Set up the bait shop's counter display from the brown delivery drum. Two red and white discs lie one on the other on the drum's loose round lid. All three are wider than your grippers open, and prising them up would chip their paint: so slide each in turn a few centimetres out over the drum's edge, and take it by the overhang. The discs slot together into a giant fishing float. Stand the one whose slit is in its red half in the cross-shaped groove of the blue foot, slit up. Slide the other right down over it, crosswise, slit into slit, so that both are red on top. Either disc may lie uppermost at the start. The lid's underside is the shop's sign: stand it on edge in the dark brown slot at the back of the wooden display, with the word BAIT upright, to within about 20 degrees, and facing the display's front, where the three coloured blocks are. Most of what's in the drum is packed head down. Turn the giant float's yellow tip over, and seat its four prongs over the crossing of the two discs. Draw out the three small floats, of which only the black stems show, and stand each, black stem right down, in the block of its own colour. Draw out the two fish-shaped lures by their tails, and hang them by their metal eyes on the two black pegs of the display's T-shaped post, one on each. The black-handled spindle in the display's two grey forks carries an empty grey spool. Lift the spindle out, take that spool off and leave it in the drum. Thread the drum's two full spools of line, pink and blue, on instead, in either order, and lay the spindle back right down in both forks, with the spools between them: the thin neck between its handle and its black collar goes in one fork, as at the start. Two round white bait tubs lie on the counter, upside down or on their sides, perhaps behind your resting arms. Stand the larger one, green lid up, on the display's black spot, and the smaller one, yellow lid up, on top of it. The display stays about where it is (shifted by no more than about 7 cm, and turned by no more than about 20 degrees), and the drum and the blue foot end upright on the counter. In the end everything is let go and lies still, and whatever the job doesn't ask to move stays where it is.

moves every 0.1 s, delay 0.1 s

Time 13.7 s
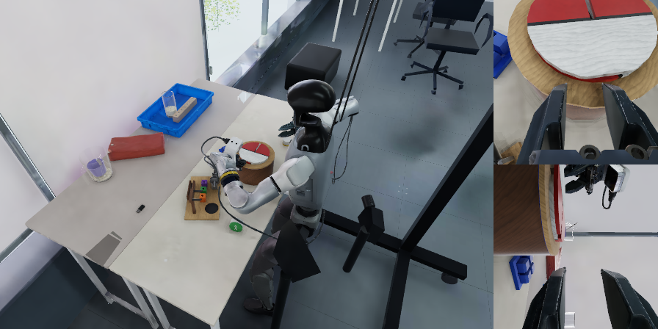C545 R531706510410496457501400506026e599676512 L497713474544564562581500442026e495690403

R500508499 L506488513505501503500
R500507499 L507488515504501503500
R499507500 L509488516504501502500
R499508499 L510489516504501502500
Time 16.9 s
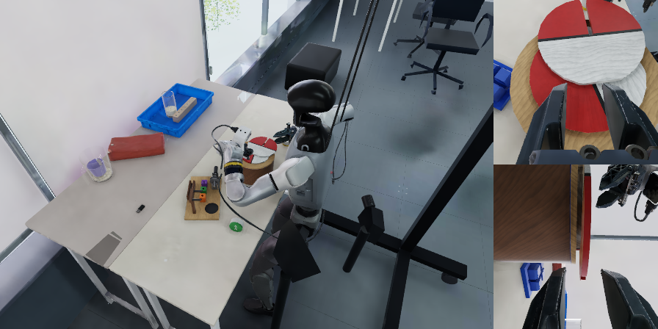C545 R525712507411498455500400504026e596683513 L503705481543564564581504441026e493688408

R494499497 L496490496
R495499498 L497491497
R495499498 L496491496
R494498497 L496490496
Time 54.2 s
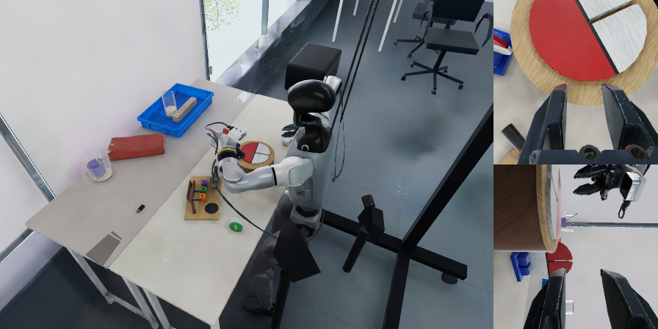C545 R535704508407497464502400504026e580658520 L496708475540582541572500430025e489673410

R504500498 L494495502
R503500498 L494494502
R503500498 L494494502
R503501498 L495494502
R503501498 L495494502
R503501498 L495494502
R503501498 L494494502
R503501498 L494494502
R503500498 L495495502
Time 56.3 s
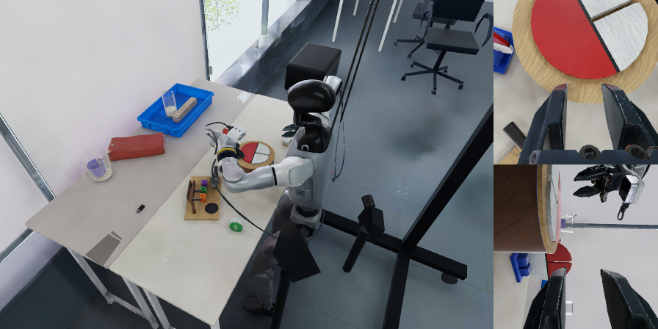C545 R535704508407497464501400504026e580657520 L495708475540582542572500431025e489673410

L497496501
L497496502
L497496502
L497496502
L497496502
L497496502
L497496501
L497496502
L497495502
L497496502
L497496502
L497496502
L497496501
L497496502
L497496502
L497496502
L497496502
L497496502
L497496502
L497496502
L497496502
L498496501
L499497501
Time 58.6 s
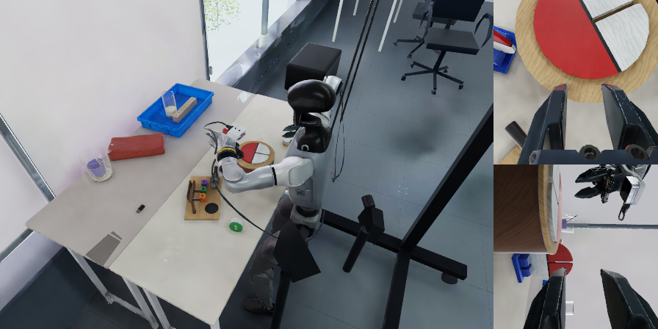C545 R536704508407497464501400505026e580657520 L495707475539582543573501431025e489673411

L499498501
L499498500
L499501500
L499504501501501500500
L498505501
L498508500
L499509500
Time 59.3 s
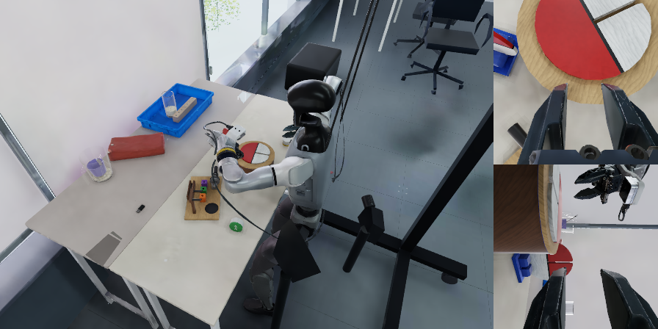C545 R536704508407497464501400505026e580657520 L495709475539581543572502430025e489674411

L499509500
L499509500
L499509500
L499508500
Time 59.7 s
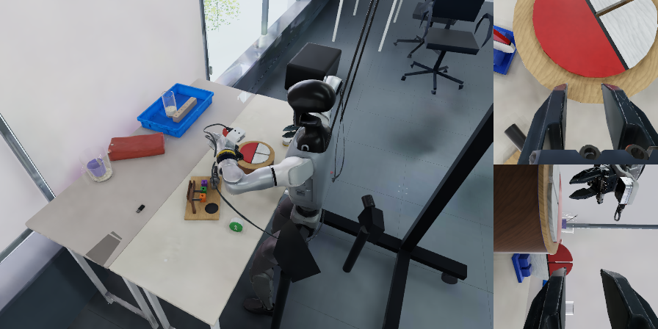C545 R536704508407497464501400505026e580657520 L495711475539581543572502430025e490675411

L499509500
L499510499
L500508499
L500507499
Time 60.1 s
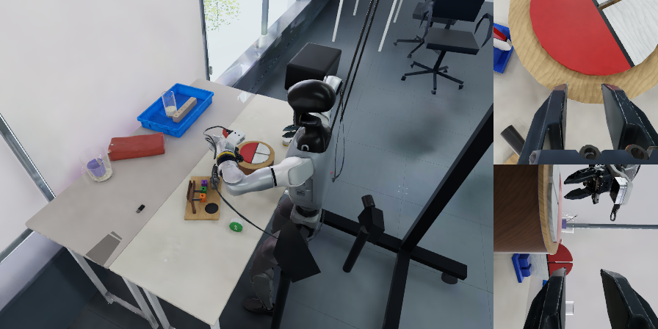C545 R536704508407497464501400505026e580657520 L494714475539581543572502430025e490677411

L500508500
L500509500
L500509500
L500506499
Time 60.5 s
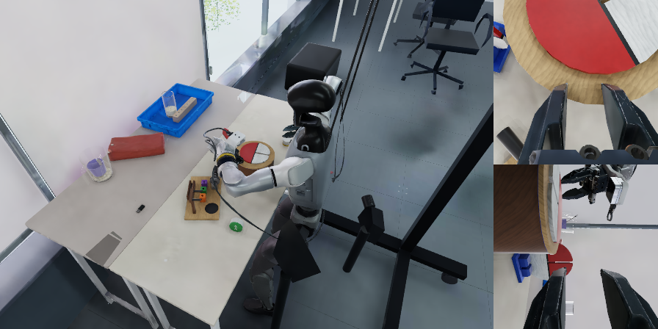C545 R536704508407497464501400505026e580657520 L495715476539581543571503430025e490677411

L500506499
L500500500500500500500
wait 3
R500503497500504500500 L501500500
R500505495500508500500 L503499501498499499500
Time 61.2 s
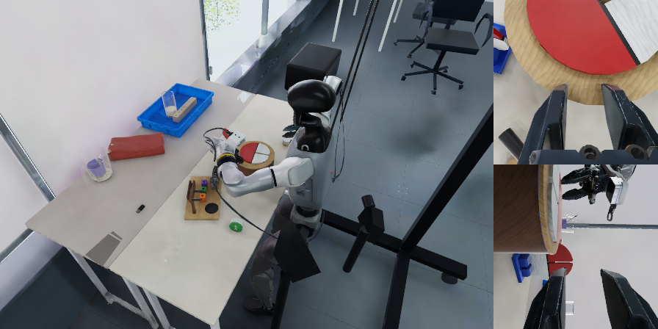C545 R536704507407497464501400504026e580658521 L495715476539581544571503430025e490677411

R500507494500512500500 L505499504
R500508496501514500500 L509499506
R500509496501514500500 L513499508
R500508496501513500500 L515499508
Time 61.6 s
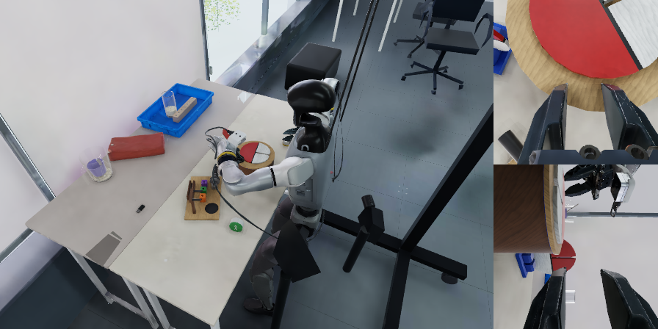C545 R536707504403496477503400505026e579663523 L496715477538582543572502431025e490677412

R501508496501513499500 L515499509
R501508496501513499500 L515499509
R501508496501513499500 L514499509
R501506497501511499500 L512499507
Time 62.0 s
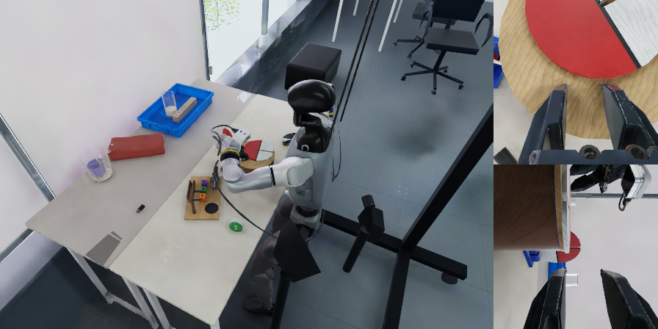C545 R537710502400498491502400506026e578670524 L500715481539582543572502431025e489677415

R499503499502509501500 L511499506
R497499500502505502500 L508499503
R497500499501505502500 L508499503
R498501498500505501500 L508499504
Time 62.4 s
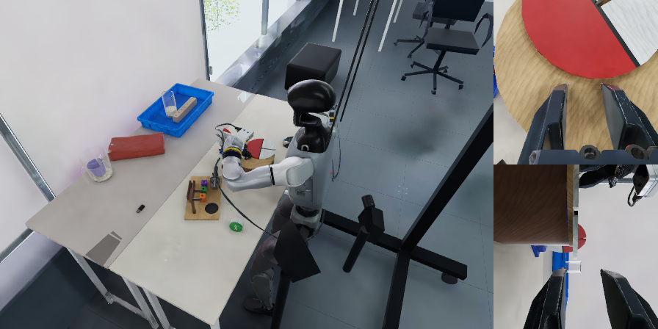C545 R538712501400498500502400504026e580677524 L503715483538582543572502431025e489678417

R499503497500507500500 L509499505
R499502498501506501500 L509499505
R499501499500504501500 L506499503
L504499501
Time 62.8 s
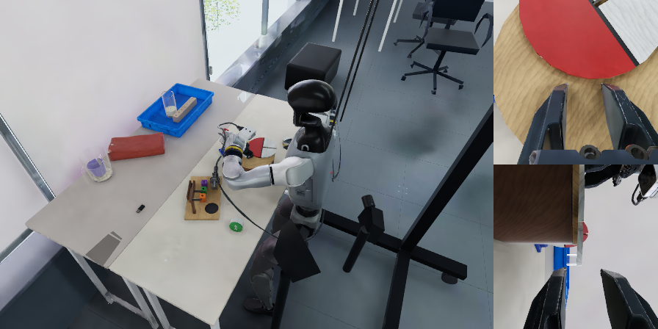C545 R538713500400497506503400504026e581680523 L505715484539582543572502431025e489678418

L503499500
L503499500
L503499500
L503499500
L502499500
L502499500
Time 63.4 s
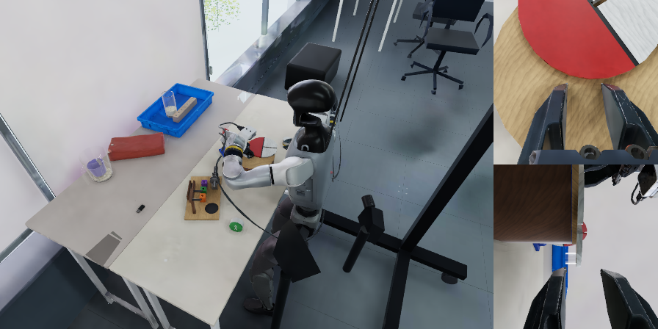C545 R538712501400497506503400503026e581681523 L505715484539582542572502431025e489678418

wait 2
R495501499 L500496499
R490502497 L498492497
R485503497 L496486496
R483502498 L494481495
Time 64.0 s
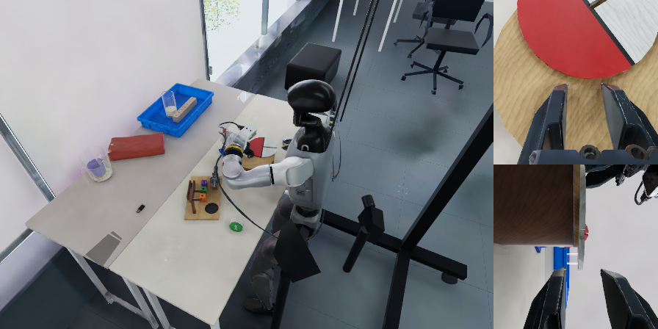C545 R535713500400498507503400505026e581682523 L504713483539582542572502431025e489676417

R483500500e503501499 L495480494
R485499500e505499498 L495481494
R486496500 L496484495
R489495500501499503500 L497490497
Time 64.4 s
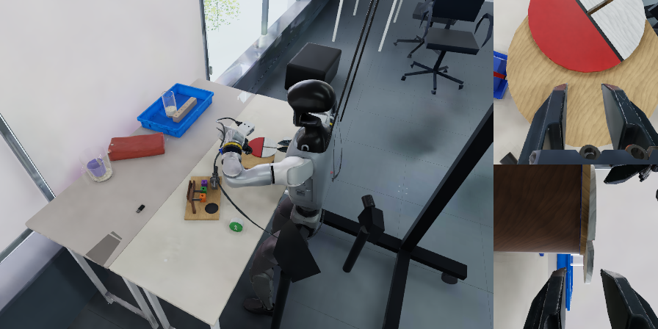C545 R531714500400499507501400504026e581683523 L503707481539582542572502430025e489673416

R492497500 L497492498
R492497500 L496492498
R491498500 L496490498
R492498500 L496491498
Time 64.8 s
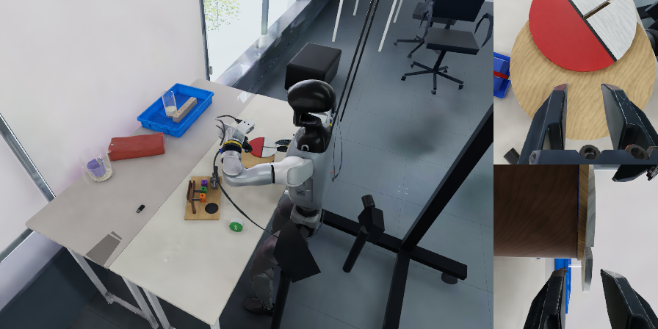C545 R528714500400499507502400504026e580683523 L503704481540582542571502430025e489671416

R492498500 L495491498
R493498500 L495492498
R495498500e504499499 L496494499
R497498500e504498499 L497497499
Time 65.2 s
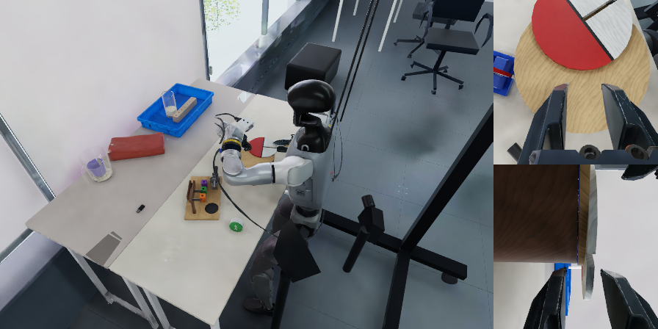C545 R527714500400499507501400504026e580684523 L502702480540582542571502430025e489670415

R497496500 L498498500
R496496500 L497498500
R497497500 L498499500
R498497500 L498499500
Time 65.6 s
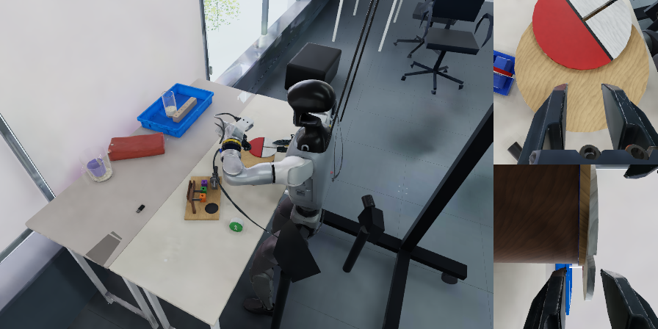C545 R526714500400499507501400505026e581684522 L502702480540582542571501430025e489670415

R498497500 L498498500
R498497500 L498499500
R498497500 L498499500
R498497500 L498499500
R498497500 L498499500
R498498501 L497499500
L498499500
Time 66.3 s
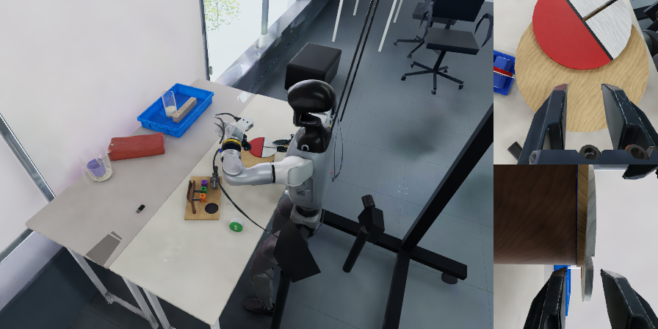C545 R526714500400498507502400505026e581684522 L502702480540582542571502430025e489670415

hold
hold
hold
hold
R500500500501500500474
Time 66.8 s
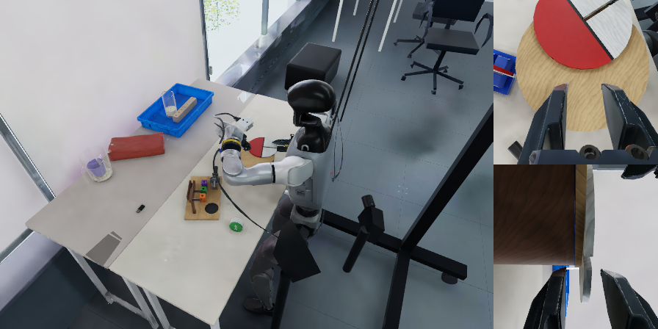C545 R526713500400497507503400504026e581684522 L502701480539582542572502430025e489670415

R500500500500500500474
R500500500500500500488
R501502500
R501502500
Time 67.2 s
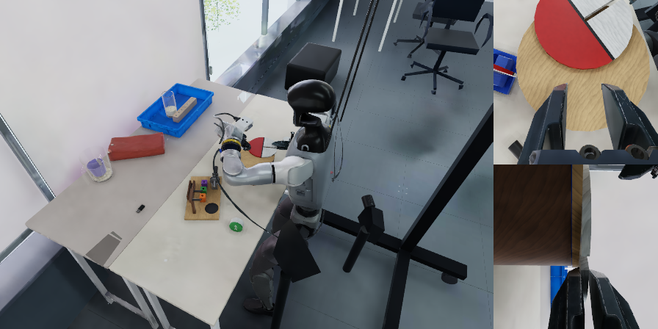C545 R526713500400496506504400504005e580680523 L502701480539582542572502430025e489670415

R501502500
R501502500
R501502500
R501502500
R501502500
hold
R499498501500493499496
R497494502500486499496
R496495503500480499496
R496498501498478500496
R495499501497477500496
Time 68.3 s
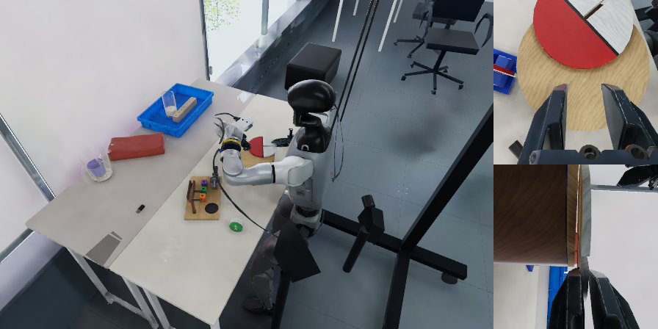C545 R524712502401499484501400503005e578672524 L502701480539582542572502430025e489670415

R495499501498477501496
R495498502498476501496
R496499503499476501496
R496498505500476501496
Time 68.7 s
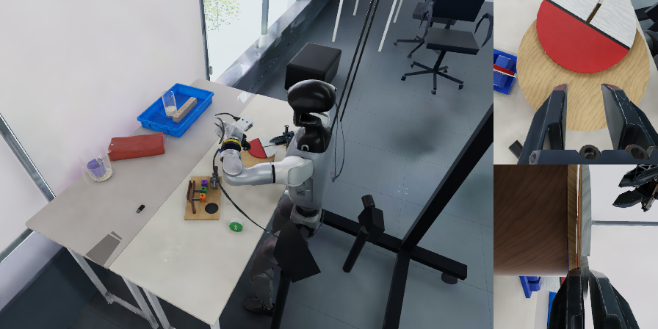C545 R521712502408499461500400505005e576669525 L502701480539582542572502430025e489670415

R496498505500477501496
R495498505499477501496
R495497506499477501496
R494497508500477501496
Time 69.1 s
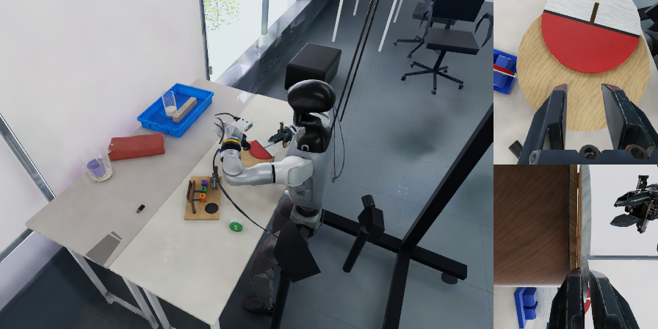C545 R519713503425497433498400506005e572671526 L502701480539582542572502430025e489670415

R495497509501478501496
R495500508501482501496
R496502508501486501496
R496503507501490501496
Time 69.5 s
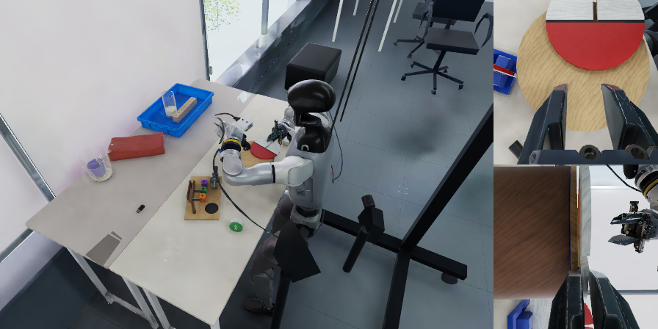C545 R518713503442495418498400508005e566676527 L502701480539582542572502430025e489670415

R496502506502494501496
R497501505
R497501504
R497501504
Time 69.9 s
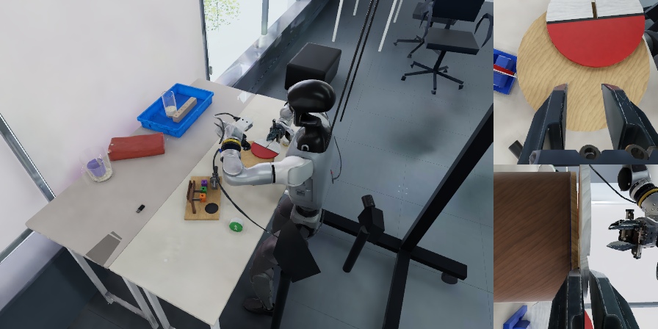C545 R518713503446494416498400508005e564677527 L502701480539582542572502430025e489670415

R497501504
R497500504
R497500504
R497501504
R497500504
R497500504
R497500504
R496501504
R496500504
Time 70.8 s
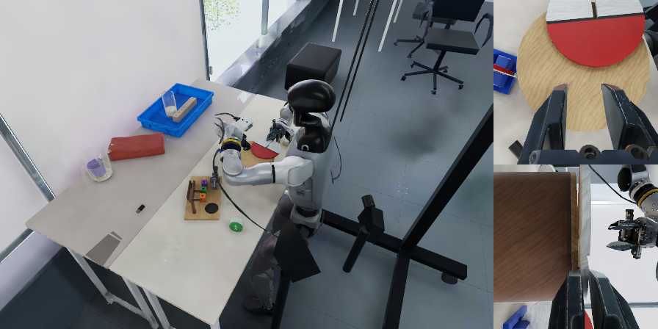C545 R518713504446494416498400508005e564678527 L502701480539582542572502430025e489670415

R497500503e503502500
R497500502e504503500
R497500503
R497500502
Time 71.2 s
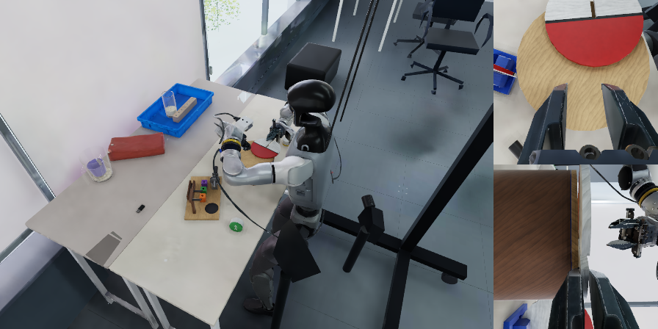C545 R518713504446495416498400507005e565678527 L502701480539582542572502430025e489670415

R497500502
R497500502
R498501502
R498500502501501500522
R497500502501501500522
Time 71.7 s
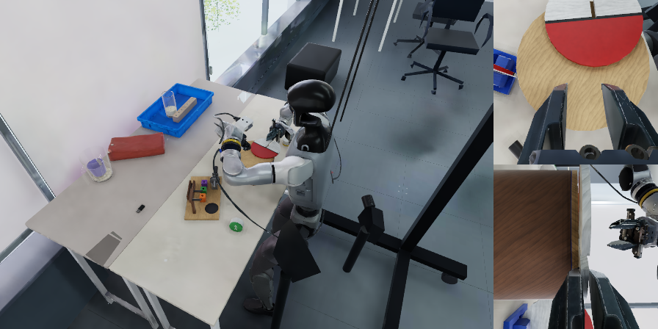C545 R518714504446498416496400505017e565678527 L502701480539582542572502430025e489670415

R497499502500501501516
R496496502
R497496501
R497495501
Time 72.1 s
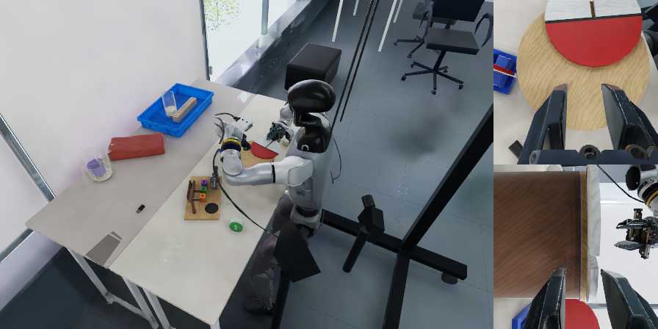C545 R518715504446499416495400505026e565678527 L502701480539582542572502430025e489670415

R496495501
R501494504500509503500
R507495505500516503500
R506492503499522504500
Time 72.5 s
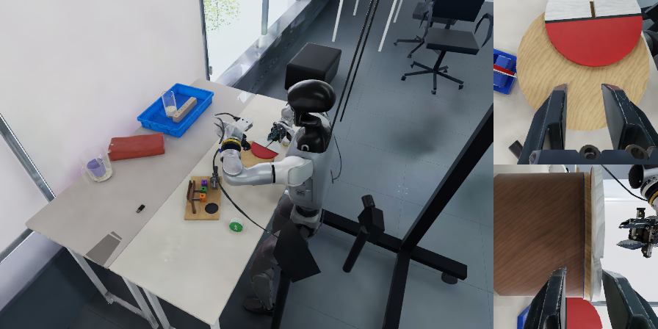C545 R521716505439501421494400504026e568677526 L502701480539582542572502430025e489670415

R501491499499522505500
R499491497499523505500
R499492496500523505500
R500493495500523505500
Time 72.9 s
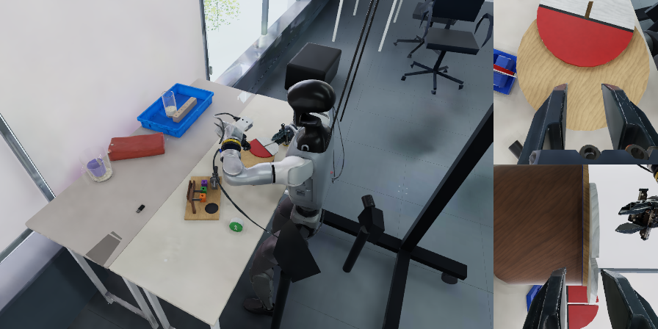C545 R524715504421500439496400505026e575671525 L502701480539582542572502430025e489670415

R501493495500523504500
R502494496500523503500
R503495496501523503500
R504496496501523502500
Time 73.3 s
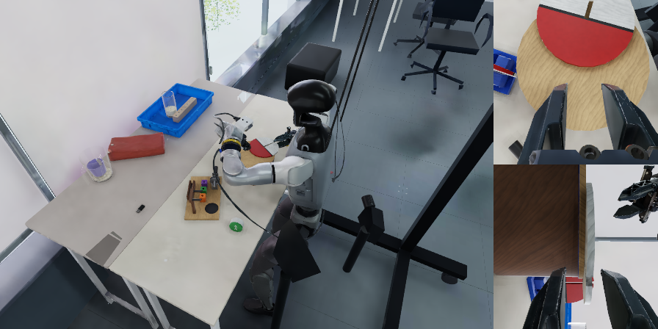C545 R527714502407499464499400505026e579670524 L502701480539582542572502430025e489670415

R504497496501522502500
R502497497500515502500
R502497497500515502500
R503497496500516501500
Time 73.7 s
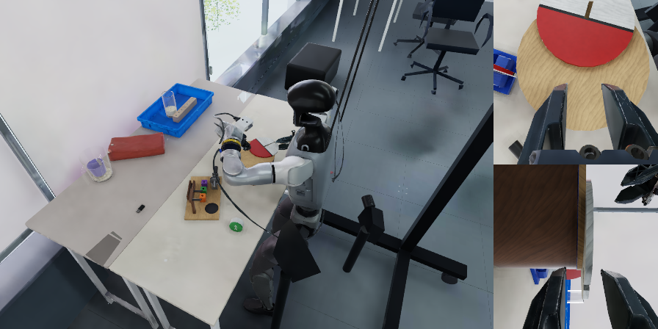C545 R529714501401498484501400504026e581673523 L502701480539582542572502430025e489670415

R503498496499514501500
R499497497501514501500
R496498497501515501500
R496497496500514501500e515524490
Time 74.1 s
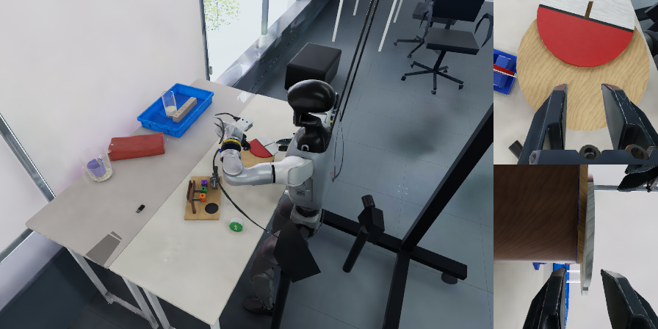C545 R529714500400499500501400504026e583678522 L502701480539582542572502430025e489670415

R498495498500508502500e512513492
R498493500501503503500
R496492500501500504500
R498495498
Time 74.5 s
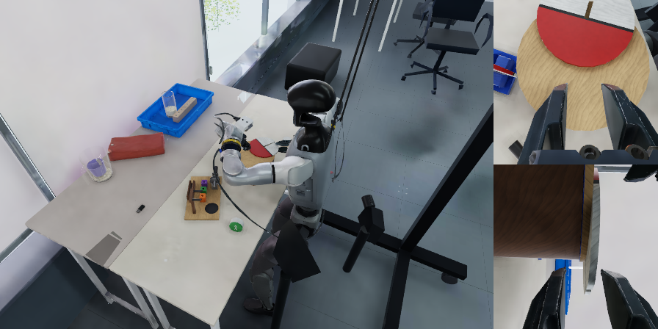C545 R529714499400499506501400503026e586682520 L502701480539582542572502430025e489670415

R499495498
R499495498
R500496498
R500496498
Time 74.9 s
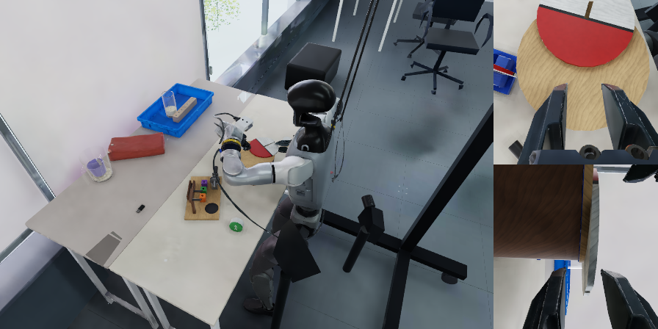C545 R529714499400499506502400503026e586682520 L502701480539582542572502430025e489670415

R500496498
R500496499
R500496499
R500496499
R500496499
R500496499
R500497499
R500498499
R500498499
R500497499
R500497499
R500498499
R500498499
R500498499
R500498499
R500498499
R500498499
R500498499
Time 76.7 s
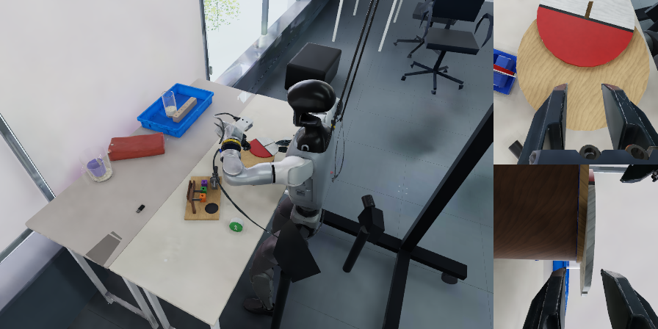C545 R529714499400498506503400503026e586682520 L502701480539582542572502430025e489670415

R500498499499500500474
R500499499499500500474
R500500500500500500487
hold
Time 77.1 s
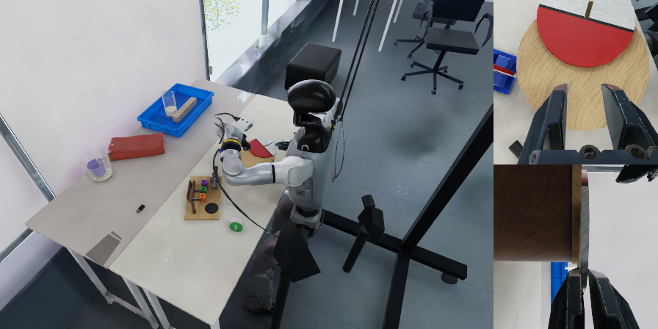C545 R529713499400496506504400503005e585681521 L502701480539582542572502430025e489670415

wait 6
R498498501500494499496
R496494503500487499496
R494495505499481499496
R493497504498479500496
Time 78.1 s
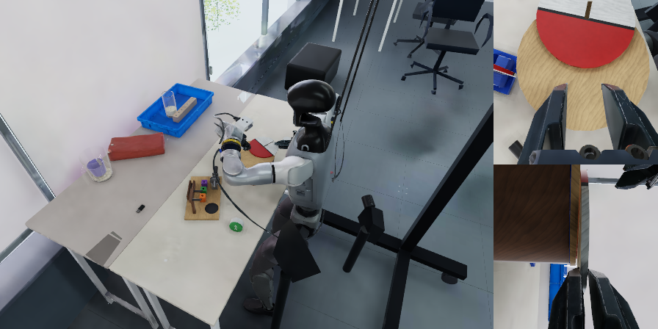C545 R528712500400499493501400502005e583676522 L502701480539582542572502430025e489670415

R492499504497478501496
R492498505497478501496
R492498506498478500496
R492497506499477500496
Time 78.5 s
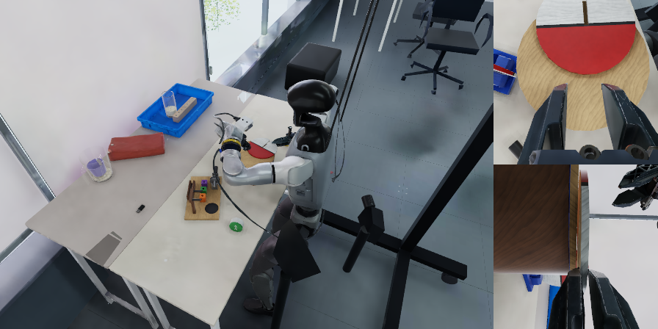C545 R523712502407499464500400504005e578669524 L502701480539582542572502430025e489670415

R492498505499476501496
R492498506499477501496
R493497507499477501496
R493497508500477500496
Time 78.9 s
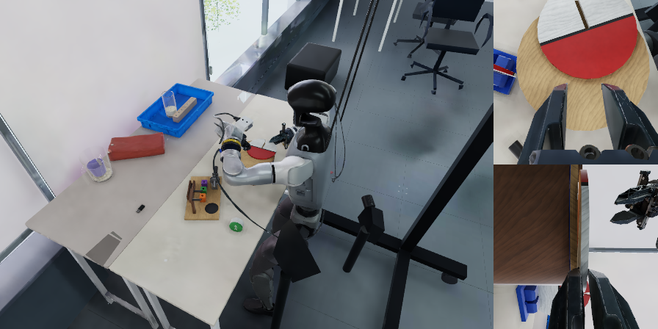C545 R520713502421497439499400506005e575671525 L502701480539582542572502430025e489670415

R493497509500479500496
R493497509500481501496
R494497509501486501496
R495499508501489501496
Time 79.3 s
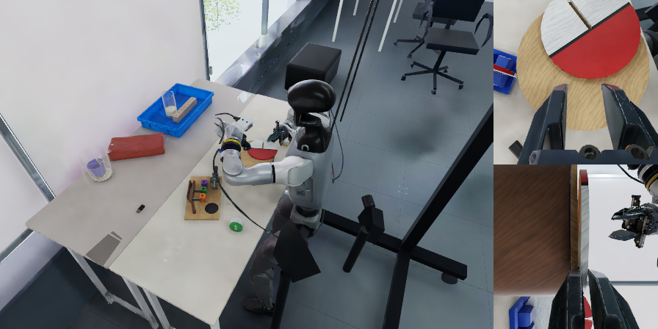C545 R518713503437496422498400506005e570677526 L502701480539582542572502430025e489670415

R495501507501490501496
R495502506501491501496
R496502506501495500496
R498501505
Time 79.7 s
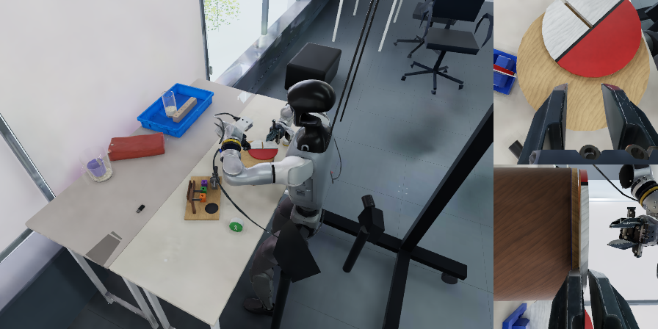C545 R517713503446494416499400508005e567680527 L502701480539582542572502430025e489670415

R497500505
R497500504503501500496
R497500504
R497500504503502500496
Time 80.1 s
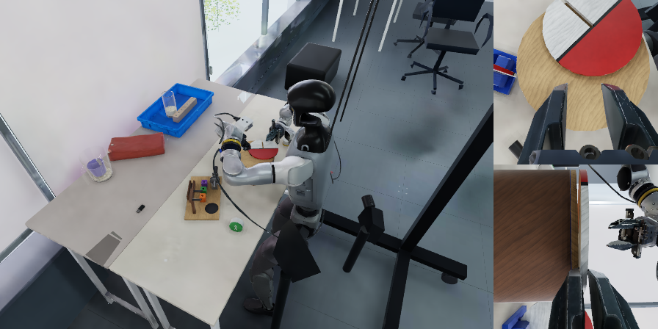C545 R517713503446494416498400508005e566680527 L502701480539582542572502430025e489670415

R497500504
R497500504
R497500504
R497500504
R497500504502501500522
R497500504502501500522
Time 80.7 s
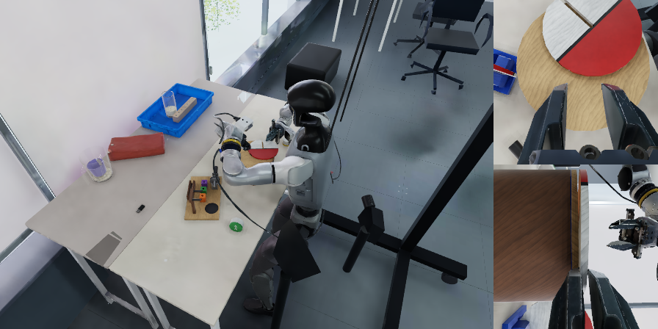C545 R517714503446496416497400507010e566680527 L502701480539582542572502430025e489670415

R497499504501501501515
R495493504499502503500
R495493504499502503500
R495493504500502503500
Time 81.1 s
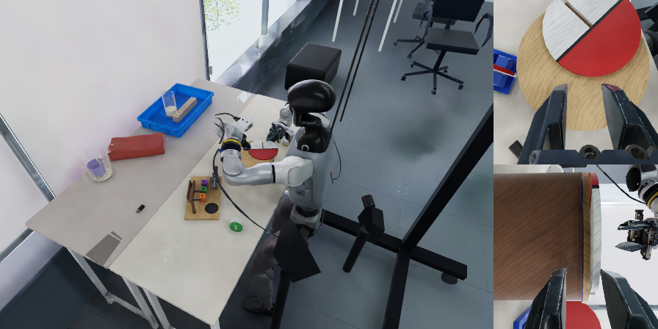C545 R518716504446499416495400505025e568679526 L502701480539582542572502430025e489670415

R495492504500502503500
R500492506500508503500
R505492509500514503500
R505492506500519504500
R501490501500520506500
R498489497500521506500
